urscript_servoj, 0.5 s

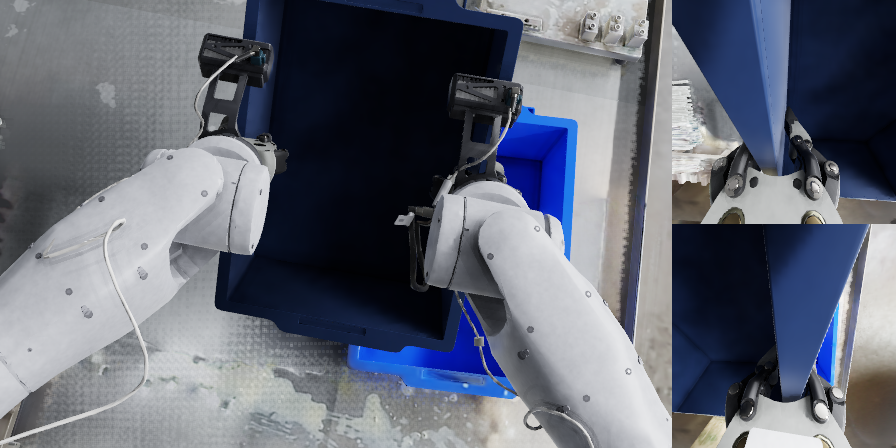R joints 48 -74 -32 -71 43 41 56, 587 -108 307, 50 2 -86, 4 -100 0, 4. L joints -55 -73 45 -77 -59 37 -45, 584 134 304, 51 3 -86, 3 -100 -1, 5. Camera 304 -16 1200, 22 5 -97, 20 -98 0
servoj([0.8385, -1.2831, -0.5636, -1.2351, 0.7438, 0.7209, 0.9835]) # right
rq_move(246) # right
servoj([-0.9672, -1.2775, 0.7887, -1.3422, -1.0333, 0.6482, -0.7848]) # left
rq_move(245) # left

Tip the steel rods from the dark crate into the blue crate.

servoj([0.7770, -1.5341, -0.5487, -1.1040, 0.8461, 0.7741, 1.2439]) # right
rq_move(255) # right
servoj([-1.0585, -1.0144, 0.8942, -1.5570, -0.9561, 0.6163, -1.0585]) # left
rq_move(255) # left
